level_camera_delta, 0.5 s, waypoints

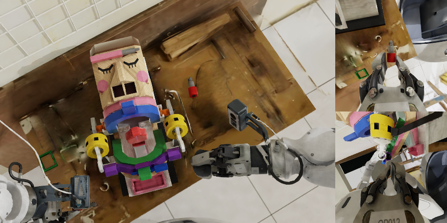R 54 897 133, -98 19 -1, 19 93 -32, 0. L -213 1050 55, 53 85 2, 9 -4 -99, 23. Camera 1114, 0 97 26, 100 0 0

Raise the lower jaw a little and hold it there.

R469514470517507488500 L500430521488492492485
